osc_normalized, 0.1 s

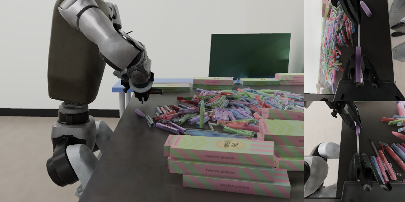R 142 45 36, 0 76 -65, 100 -1 -1, 4. L 139 132 33, 58 -55 -60, -72 1 -70, 11. Camera 231 -988 258, -6 97 -22, 100 6 -1

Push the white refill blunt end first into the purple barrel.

[0.000, 0.010, -0.002, 0.000, 0.000, 0.000, 1.00, 0.000, 0.000, 0.000, 0.000, 0.000, 0.000, 1.00]
